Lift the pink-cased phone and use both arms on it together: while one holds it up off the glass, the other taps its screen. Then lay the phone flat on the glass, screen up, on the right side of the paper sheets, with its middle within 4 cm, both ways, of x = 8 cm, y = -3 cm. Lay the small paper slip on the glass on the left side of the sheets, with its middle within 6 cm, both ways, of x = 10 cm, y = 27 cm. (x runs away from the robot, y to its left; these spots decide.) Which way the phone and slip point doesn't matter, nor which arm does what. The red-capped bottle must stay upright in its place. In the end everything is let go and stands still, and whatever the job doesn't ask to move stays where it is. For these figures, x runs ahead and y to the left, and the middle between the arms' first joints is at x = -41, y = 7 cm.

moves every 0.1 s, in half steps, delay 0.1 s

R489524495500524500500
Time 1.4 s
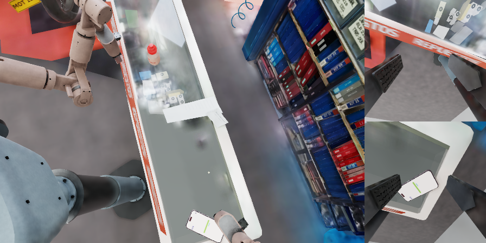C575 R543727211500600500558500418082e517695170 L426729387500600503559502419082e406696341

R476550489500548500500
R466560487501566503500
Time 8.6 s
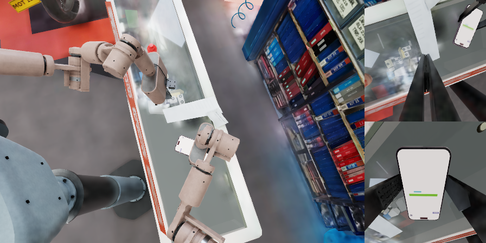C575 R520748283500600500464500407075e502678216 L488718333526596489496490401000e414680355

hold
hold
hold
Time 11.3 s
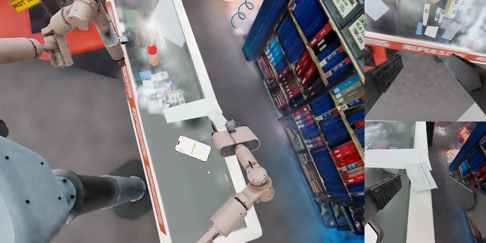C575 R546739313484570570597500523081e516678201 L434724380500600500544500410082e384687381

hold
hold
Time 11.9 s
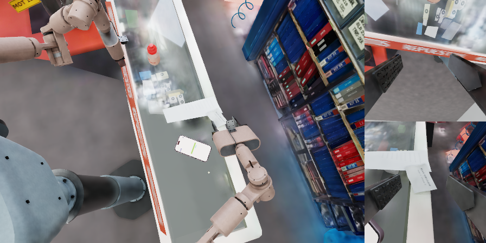C575 R546739314484570570597500523081e515678202 L434724380500600500544500410082e383686381

R484526523501498498500
R483528525
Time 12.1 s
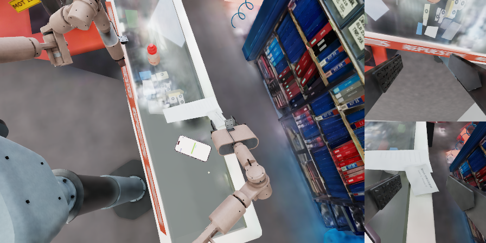C575 R544742316483570570597500524081e514678204 L434724380500600500544500410082e383686381

R487524515
R494516508
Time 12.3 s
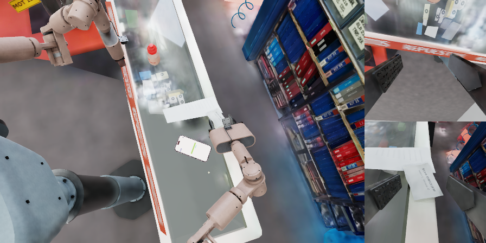C575 R542745318483570570597500524081e513677206 L434724380500600500544500410082e383686381

R499512502
R499508502
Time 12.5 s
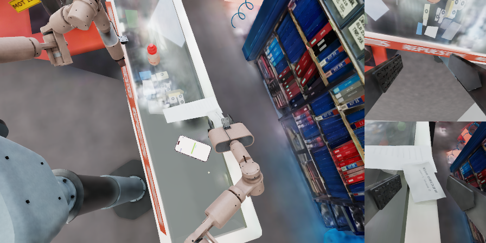C575 R543746318483570570597500524081e512677207 L434724380500600500544500410082e383686381

R499504502
hold
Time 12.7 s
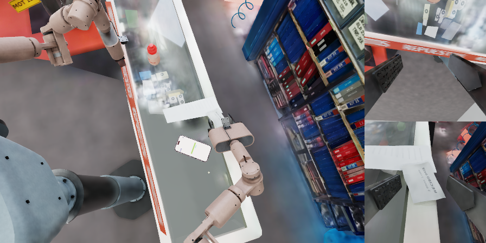C575 R543746318483569570597499524081e512676208 L434724380500600500544500410082e383686381

hold
hold
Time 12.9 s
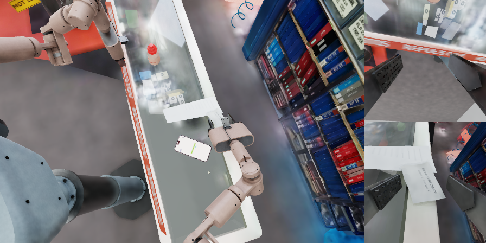C575 R543746318483569570597499524081e512677208 L434724380500600500544500410082e383686381

R494502498
R486502496
R478504493
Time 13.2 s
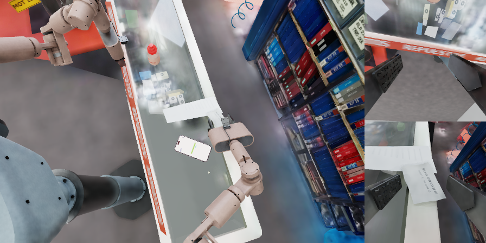C575 R541746318484569570597500523081e512679206 L434724380500600500544500410082e383686381

R477504492
R480502494
